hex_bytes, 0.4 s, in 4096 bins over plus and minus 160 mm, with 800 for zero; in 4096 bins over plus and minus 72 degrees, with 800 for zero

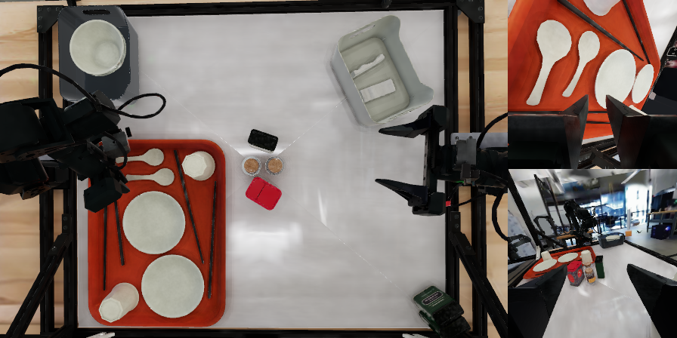R 207 524 22, -99 6 13, 14 17 98, 80. L -290 633 -32, 29 82 -50, 43 -57 -70, 21. Camera 697, -3 100 0, 100 3 0

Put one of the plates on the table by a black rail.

8008008008008008000007FC81E990807801820BFA
